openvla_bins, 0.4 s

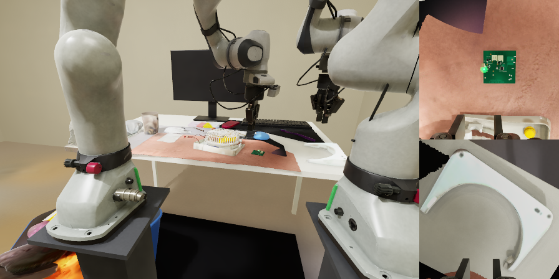R 434 -78 762, 0 94 33, 26 32 -91, 25. L 176 -54 834, -2 94 33, -43 30 -85, 30. Camera 333, 0 -94 -33

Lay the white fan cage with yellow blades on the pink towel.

128 128 128 128 128 128 74 56 117 170 127 124 126 86
